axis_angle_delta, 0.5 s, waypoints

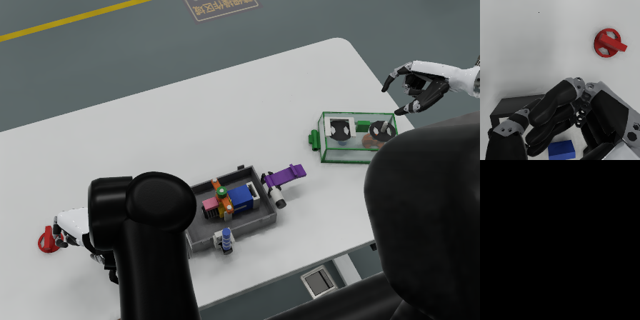R 437 -354 243, 16 95 -28, 99 -16 0, 53, tips -69 105 189, -74 179 204, -73 119 151, -92 124 140, -112 129 130. L 445 291 106, 14 11 -98, 98 16 15, 41, tips 48 108 185, 52 185 195, 53 126 143, 74 131 135, 94 134 126. Camera -26 173 968, 51 -22 -83, -39 -92 0

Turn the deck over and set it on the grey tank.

right position: 0.0 0.0 0.0; gripper: 5.6; thumb: 0.0 0.0 0.0; index: 0.0 -0.1 0.0
left position: 0.7 -3.2 0.1; rotation: 0.03 0.07 -1.00 33.0; gripper: 2.8; thumb: 0.0 0.3 0.0; index: 0.0 -0.6 0.0
